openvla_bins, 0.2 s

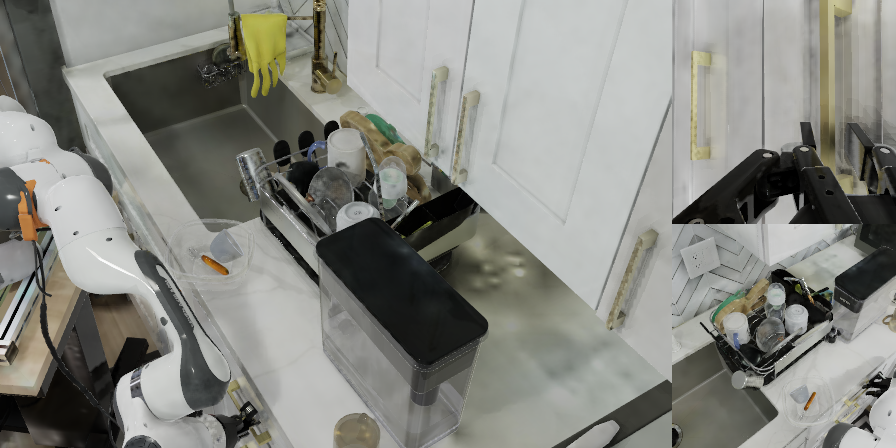R -161 372 1431, 33 11 94, 67 -73 -15, 24. Camera 1106, 1 -73 -68

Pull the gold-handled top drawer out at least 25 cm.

128 129 128 127 127 128 0
